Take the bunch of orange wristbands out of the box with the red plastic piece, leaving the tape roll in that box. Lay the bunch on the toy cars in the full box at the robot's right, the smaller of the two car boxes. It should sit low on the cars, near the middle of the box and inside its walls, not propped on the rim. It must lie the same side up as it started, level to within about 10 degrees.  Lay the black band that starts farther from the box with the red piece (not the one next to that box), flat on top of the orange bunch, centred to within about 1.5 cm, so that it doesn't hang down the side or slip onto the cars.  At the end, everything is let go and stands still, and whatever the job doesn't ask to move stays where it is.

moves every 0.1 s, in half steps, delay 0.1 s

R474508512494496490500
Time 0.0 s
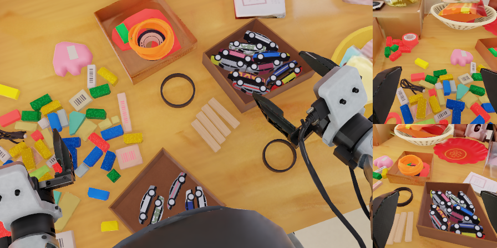C577 R532650301436528572576508565082e561637224 L449650280473528592596500528082e477644196

R449518526486490482500
R451520523485490481500
R452526521481490480500
R446530524480490477500
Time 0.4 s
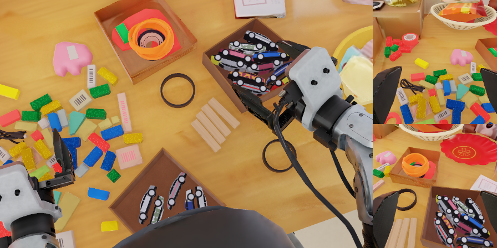C577 R522651306434539564571505570082e560639234 L449650280473528592596500528082e477644196

R454524522484492479500
R454534520480494477500
R450534524479492474500
R457526523484492479500
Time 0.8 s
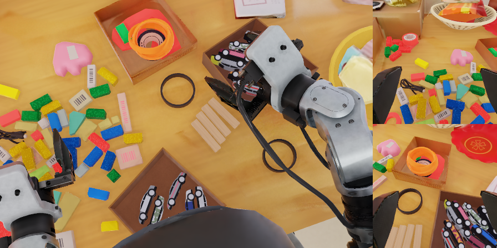C577 R512654311435552555566503575082e557639247 L449650280473528592596500528082e477644196

R458532522483492476500
R454532526483492476500
R458526526485492477500
R468528520486494480500
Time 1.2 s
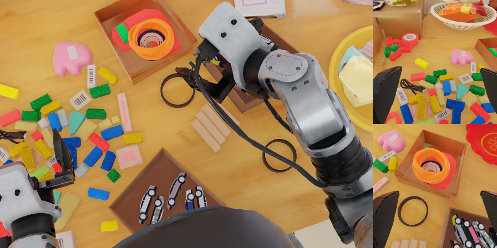C577 R503658315439564546562503579082e551637260 L449650280473528592596500528082e477644196

R472522520487496480500
R471516522490496484500
R478514518492498485500
R486510515495498488500
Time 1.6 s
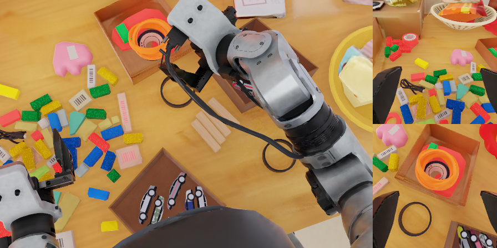C577 R498661317443572540559503580082e546634266 L449650280473528592596500528082e477644196

R487506513497498492500
R487502513496498494500
R486498515498498495500
R484498514498498495500
